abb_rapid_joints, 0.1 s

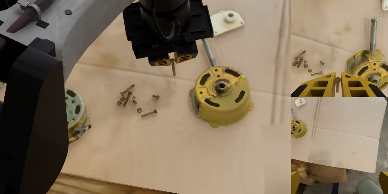R joints -13 78 97 -83 -6 -11, 278 -273 310, 46 1 -89, 0 -100 -1, 94. L joints -27 136 124 -73 1 -37, 433 7 78, 9 -5 -99, 18 -98 6, 5. Camera -5 -12 705, 51 7 -86, 4 -100 -6
T_ROB_R: MoveAbsJ [-12.7,77.5,97.4,-83.3,-6.2,-10.9], vmax, fine, tool0;
T_ROB_R: g_MoveTo 94.0;
T_ROB_L: MoveAbsJ [-26.9,136.1,124.5,-72.6,0.7,-37.5], vmax, fine, tool0;
T_ROB_L: g_MoveTo 4.9;

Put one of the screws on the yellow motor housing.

T_ROB_L: MoveAbsJ [-30.6,133.2,122.1,-68.6,0.9,-48.3], vmax, fine, tool0;
T_ROB_L: g_MoveTo 0.0;
